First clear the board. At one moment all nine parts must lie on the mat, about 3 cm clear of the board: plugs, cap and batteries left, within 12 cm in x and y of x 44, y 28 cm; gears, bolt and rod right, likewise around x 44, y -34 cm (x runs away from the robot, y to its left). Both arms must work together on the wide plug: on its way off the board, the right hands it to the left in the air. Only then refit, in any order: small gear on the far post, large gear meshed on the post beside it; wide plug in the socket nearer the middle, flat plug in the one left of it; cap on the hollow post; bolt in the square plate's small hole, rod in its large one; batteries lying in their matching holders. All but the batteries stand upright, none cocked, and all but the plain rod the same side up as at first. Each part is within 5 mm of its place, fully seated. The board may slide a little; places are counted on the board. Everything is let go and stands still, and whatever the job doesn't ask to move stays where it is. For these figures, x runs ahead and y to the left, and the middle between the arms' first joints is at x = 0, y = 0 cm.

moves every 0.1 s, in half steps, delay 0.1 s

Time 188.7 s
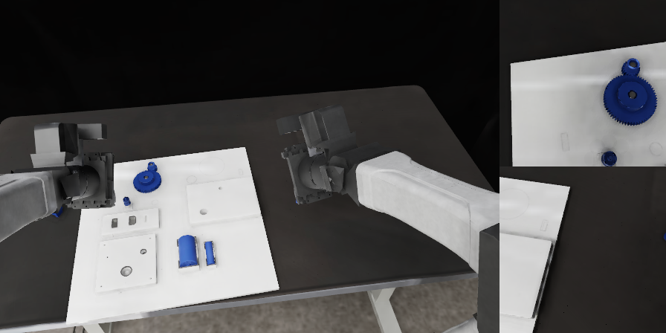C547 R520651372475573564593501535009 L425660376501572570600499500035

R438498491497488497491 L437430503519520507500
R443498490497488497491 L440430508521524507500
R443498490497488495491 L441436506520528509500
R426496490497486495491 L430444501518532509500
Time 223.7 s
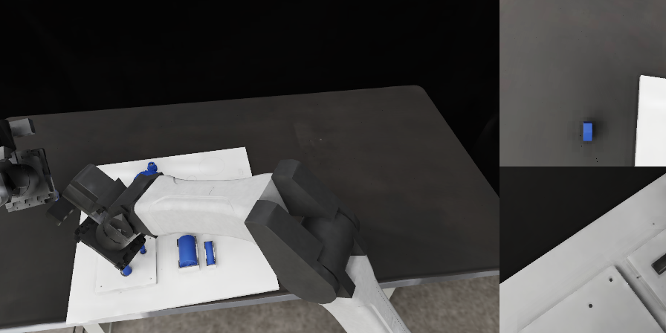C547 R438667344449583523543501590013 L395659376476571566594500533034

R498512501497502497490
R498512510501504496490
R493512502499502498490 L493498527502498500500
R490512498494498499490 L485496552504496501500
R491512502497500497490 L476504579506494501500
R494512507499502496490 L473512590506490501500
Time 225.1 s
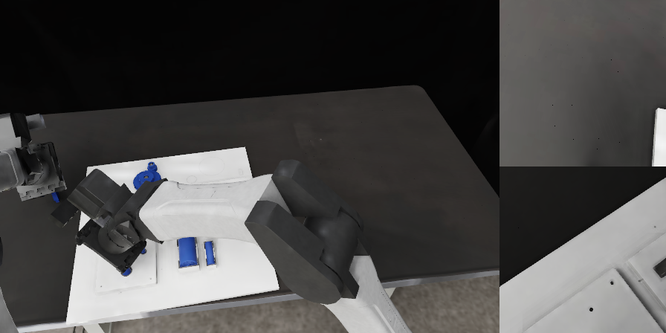C547 R437669344445580525542501591013 L391669389474573564593500537034

R504506499505502512490 L494522515504496501500
R507506498505502512490 L496530509
R509508496507502514490 L496532507
R514508495508502518490 L496530507
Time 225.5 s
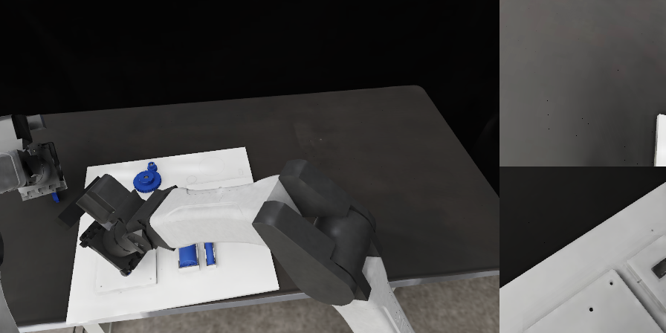C547 R438669344440575527542501591013 L391670390474572565593500537034

R511508497505502512490 L496524509
R509508496 L496518509
R509508498 L496512509
R509510498 L496512507
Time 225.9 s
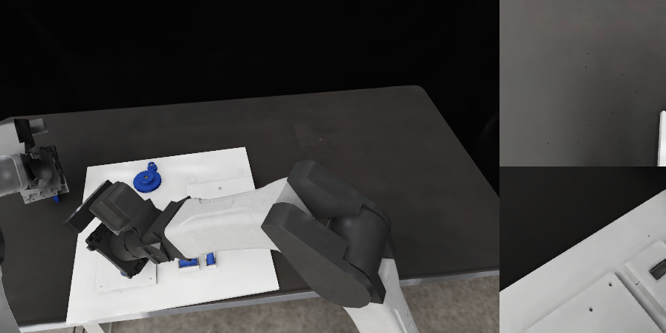C547 R438669344435570530542501591013 L391672390474572565593500537034

R509510496 L496512507
R509510496 L497512505
R509510496 L497512505
R509510496 L499508504
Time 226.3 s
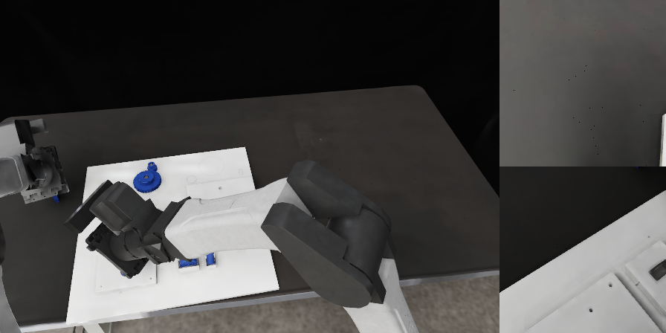C547 R438669344434569530542501591013 L390673391473571565592500538034

R509510496
R509510496
R509508496
R509508496
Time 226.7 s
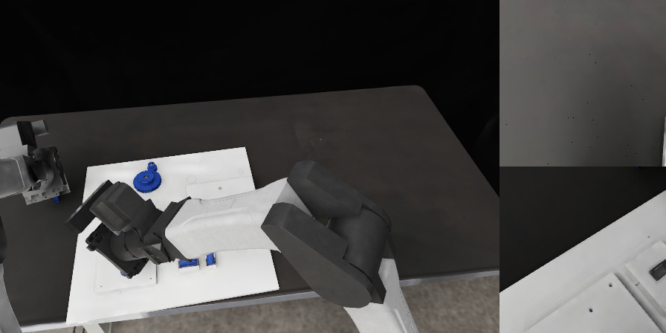C547 R438669344434569530542501591013 L390674391473571565592500539034

R509510496
R509508496 L500500500500500500466
R509508496 L500500500500500500466
R509508496 L500500500500500500480
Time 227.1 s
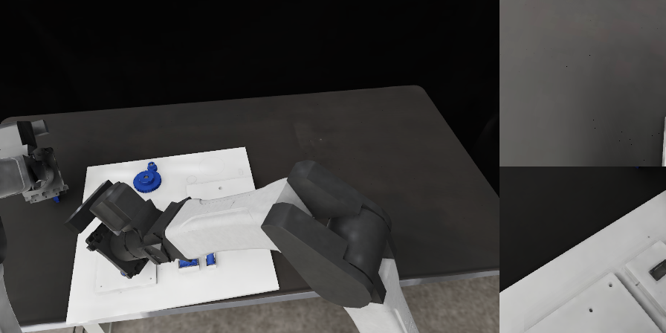C547 R438669344434569530542501591013 L390674391473571565592500539013

R509508496 L500500500500500500494
R509508496 L500500498500500500494
R507508496 L500500500500500500494
R509508496
R509508496
R507508496
R507508496
R507508496
R507508496
R507508496
R493486504503500505522 L496460507506500501494
R481464512505500514522 L494422515511500505494
R481464512505500512521 L497394514511500505494
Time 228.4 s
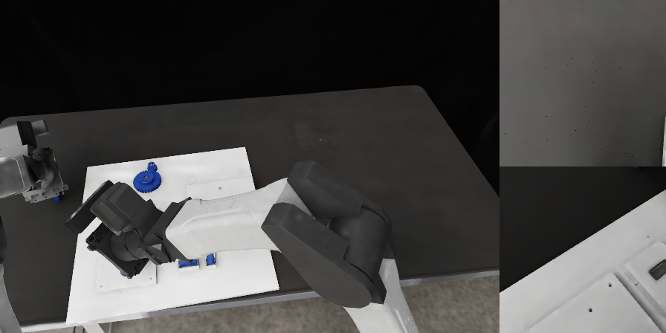C547 R439670344435570530543501590023 L390674391473571565592500539007

R467452516510500519500 L498366510510500502494
R457442522513500524500 L498374510510500502494
R468412519513500524500 L522382493506504501494
R482384512513498524500 L546402473498508500494
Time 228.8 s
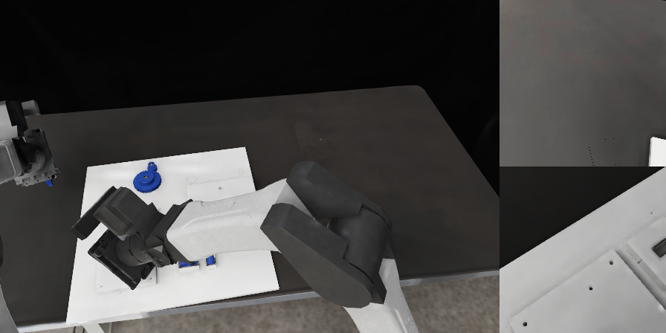C547 R441672342438573528543501590034 L389660394471568568592500539007

R504368507513502524500 L570440452488512497494
R517356506513506524500 L582464444486514497494
R519368507513506522500 L574484444486512498494
R531392516513514522500 L572500438482510498494
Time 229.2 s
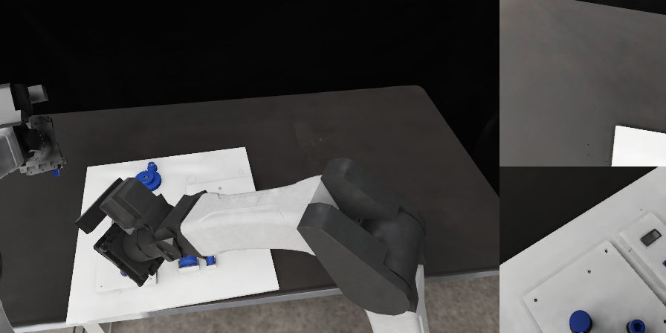C547 R448662340439574528544502590034 L400652390476569569595500533007

R544414521514520520500 L569504441484510498494
R548428529512524519500 L563496446486510498494
R545428536515530522500 L569488447490510498494
R537424540518536527500 L571482448492512498494
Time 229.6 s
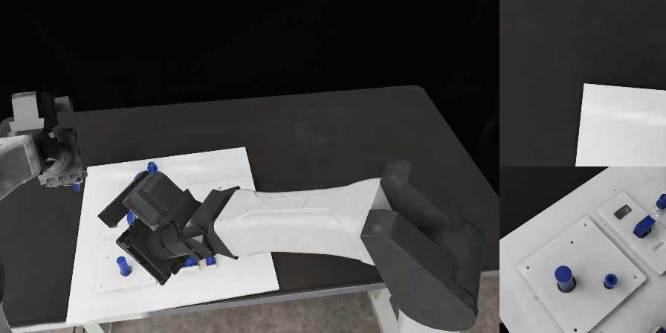C547 R460658338442575533551501586034 L411655383482575564597502526007

R526426537519532530500 L562484452492510498494
R528426538521534530500 L559496455492508500494
R535428542521536532500 L556508457492508500494
R530428545523536533500 L550516457492506500494
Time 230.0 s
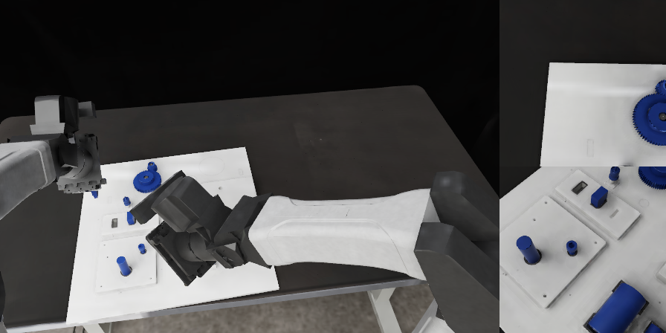C547 R472657338449574543563499578034 L422655378486577563598502519007

R527424546523536533500 L531524469494504499494
R517424546525532533500 L511524482496500499494
R514428543523528533500 L498522493
R510430542521524530500 L495520503
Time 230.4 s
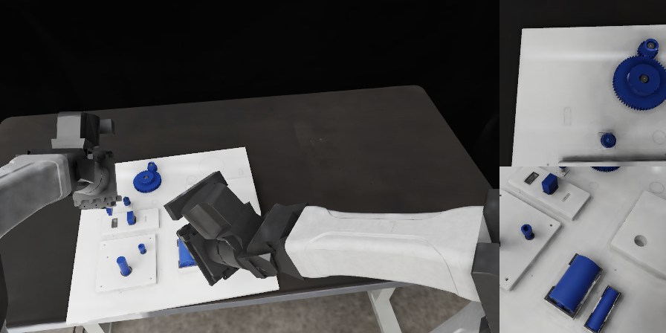C547 R483656339455572553574498567034 L428661373489581558599502516007

R492432541521518530500 L495514505
R486438540520516528500 L495516505
R483444535518512525500 L495514505
R483446535516512525500 L495514505500498500494
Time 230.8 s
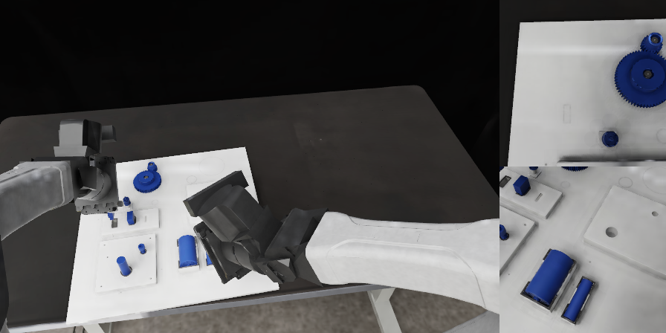C547 R489655340459570558580497560034 L428664373489580559599502516007

R483444535516512525500 L495514503
R481444534519510523500 L495514503
R483446533517510523500 L496512501
R483448533517510521500 L496512501
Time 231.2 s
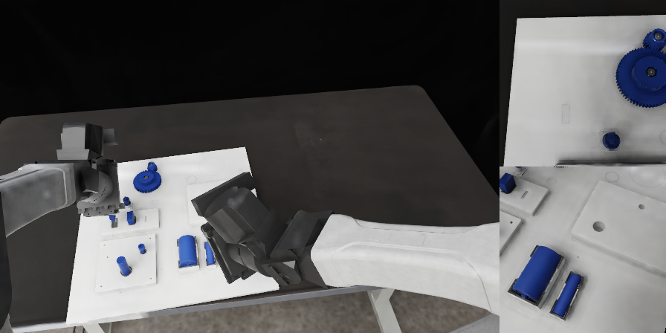C547 R491656340461570560582497557034 L428667373489581558599502516007

R479446534517508523500 L496510501
R473444532517506523500 L496506501
R470444529517504523500 L496502501
R467442531517502523500
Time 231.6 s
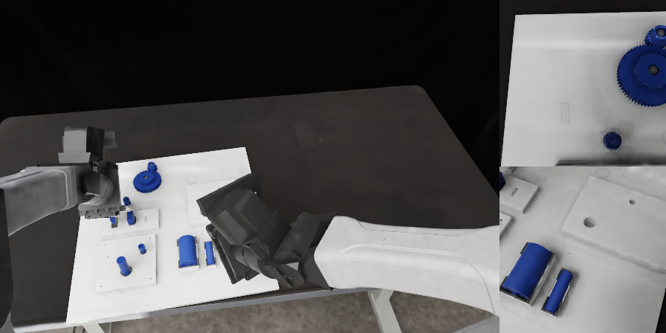C547 R493657341463570561584497554034 L428668373489581558599502516007

R467442531517502523500 L496500499
R467442531517502523500 L496500499
R466446529517502523500 L496500499
R467452525514500520500
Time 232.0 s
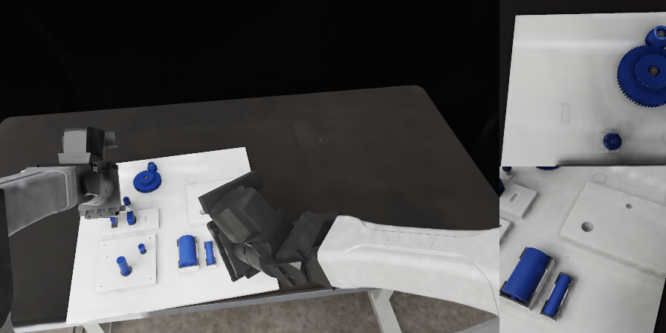C547 R493655342462569562584498553034 L428668373489580558599502516007

R470462521513500516500
R475470516509500513500
R482478512506500508500
R490488506
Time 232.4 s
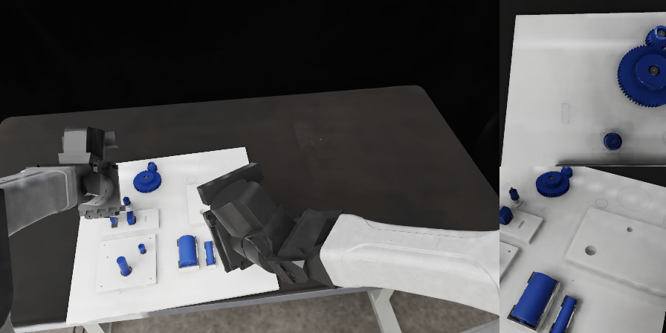C547 R490651344458563566585501553034 L428668373489580558599502516007

hold
R502504499
R503508497
R505508497
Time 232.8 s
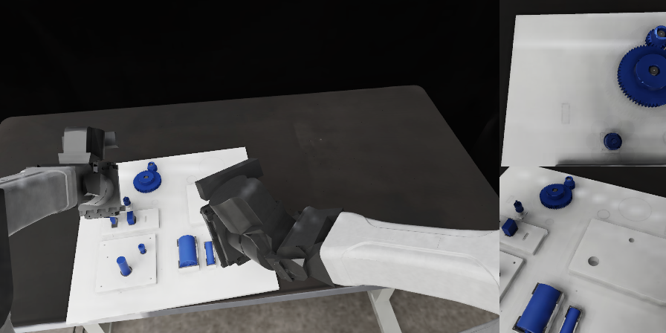C547 R489649345457561567585502553034 L428668373489580558599502516007

R503508497
R503508497
R503508497
R505508497
R505508497
R505508497
R505508497
R505506497
R503508497
R503506497
R502506499
R502504499
R502504499
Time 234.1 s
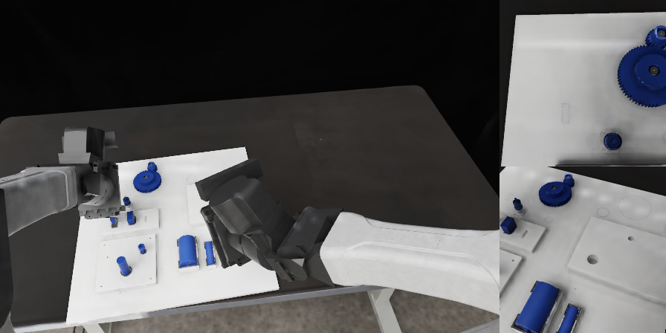C547 R489649345458561567585501553034 L428668373488580558599502516007

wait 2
L496508493500498502494
L493518488499498504494
L498528483500500502494
L502530482500502498494
L499520489502500500494
L495520486497498503494
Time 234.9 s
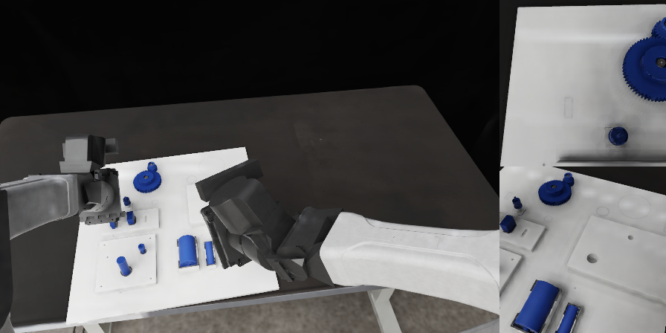C547 R489649345458562566585501553034 L428671372487579560598503517007

L502520486494500500494
L506520485492502498494
L499522487492500500494
L493522488491498502494
L500522492492500500494
L506524493492504498494
L501524494492502500494
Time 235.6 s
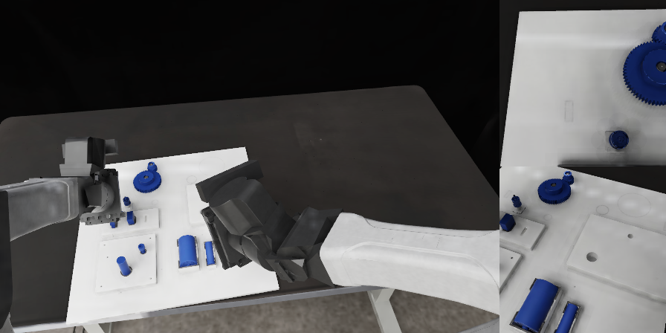C547 R489650345458562566585501553034 L427671373487578561598503518007

L495524495491498502494
L501526490498500501494
L505522487506502500494
L503520486515502500494
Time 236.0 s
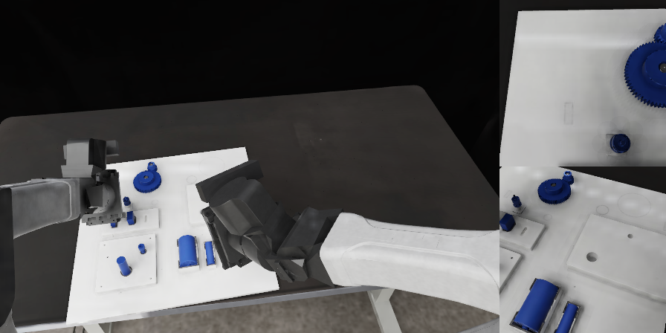C547 R489650345458562566585501553034 L427672373487577562598503518007

L500520484518502501494
L500516485510502501494
L501512488
L501512488
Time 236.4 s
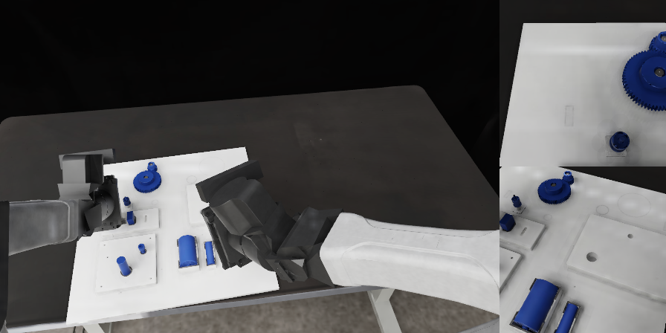C547 R489650345458562566585501553034 L427672373486570570598501518007

L501512488494502500494
L501512488494502500494
L503512488494502500494
L501512488
L501512488494502500494
L501512488
L503512488
L501512488
L501512488
L501512488
L503512488
L500496502502500500524
L496480516510500501523
L496480516508500500521
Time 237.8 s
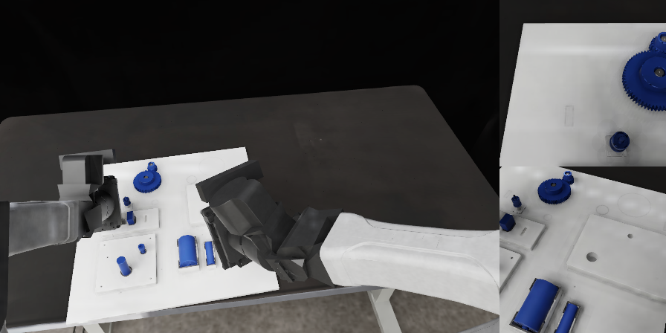C547 R489650345458562566585501553034 L427673372486570570598502518019

L499476520510500501500
L507448506513502499500
L510420492513502499500
L499398463513516499500
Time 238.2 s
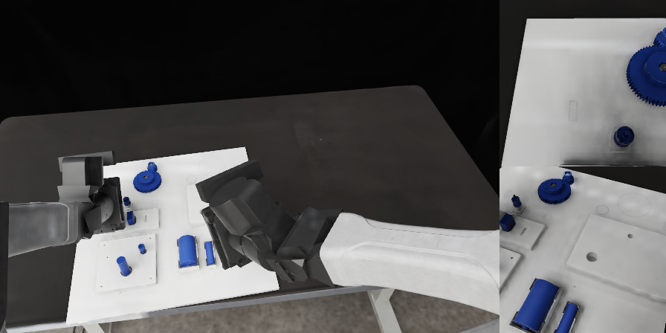C547 R489650345458562566585501553034 L427672371485571569598502519030

L485382447513528499500
L463398435513552499500
L442420428510568502500
L440442429509586504500
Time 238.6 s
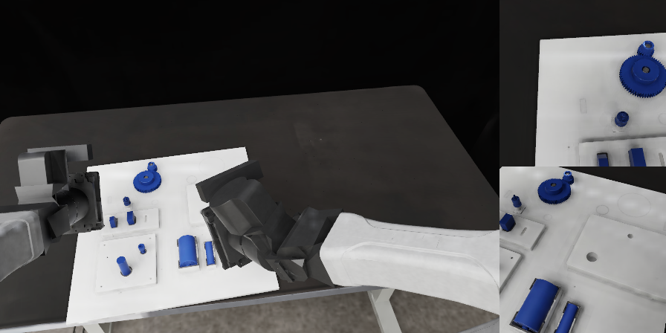C547 R489650345458562566585501553034 L421657362494567574600500508030

L453448432509602504500
L464444437514612502500
L464428446521616499500
L479438451521602497500
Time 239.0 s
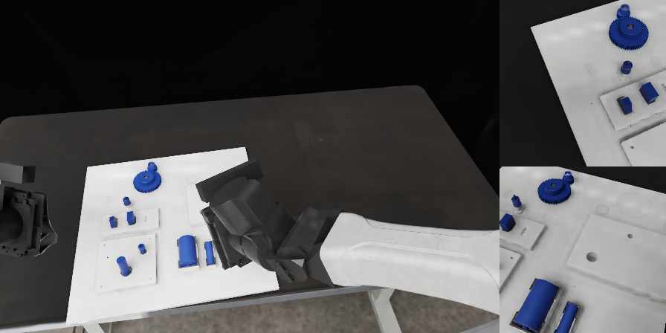C547 R489650345458562566585501553034 L407652349523568570596498471030

L499454448520588495500
L520468462516562494500
L528472480516540496500
L519472499516522502500
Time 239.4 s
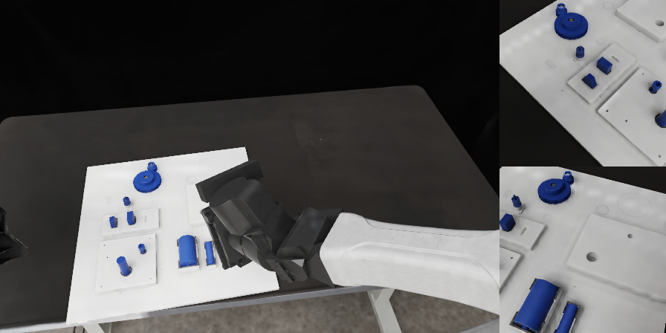C547 R489650345458562566585501553034 L403649341550564559579494439030

L503472511515512506500
L493474519515506508500
L488474522515504508500
L488476522513502507500
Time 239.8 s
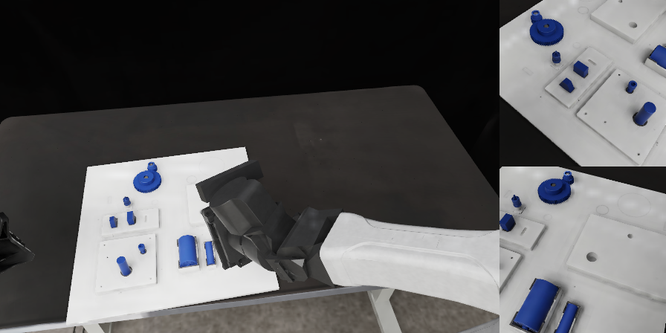C547 R489650345458562566585501553034 L406648340555562556575494434030

L490482516511502507500
L494490509505500503500
L497496505
L497496505
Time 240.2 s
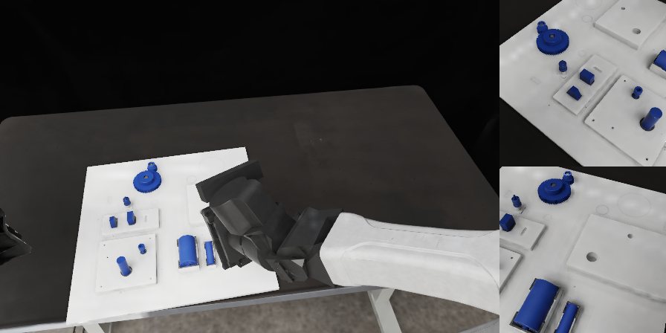C547 R489650345458562566585501553034 L405646341555560558574498433030

L497496503
L498496501
hold
hold
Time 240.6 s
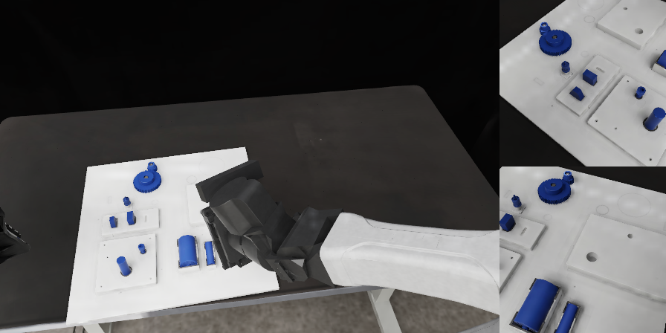C547 R489650345458562566585501553034 L405645342554560559574499433030

hold
hold
hold
hold
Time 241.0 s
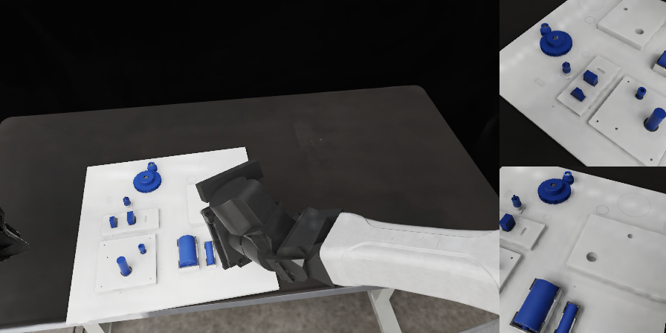C547 R489650345458562566585501553034 L405645342554560559574500433030

hold
hold
hold
hold
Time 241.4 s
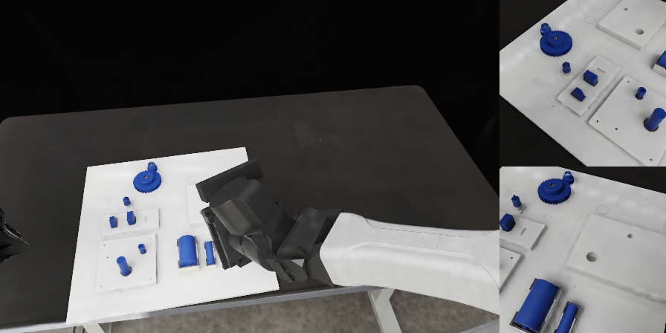C547 R489650345458562566585501553034 L405645342554560559574500433030

hold
hold
hold
hold
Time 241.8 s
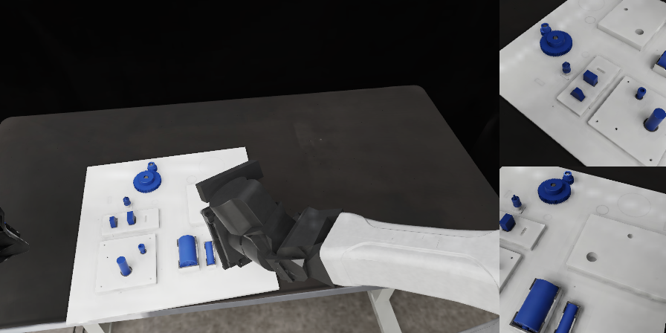C547 R489650345458562566585501553034 L405645342554560559574500433030

hold
hold
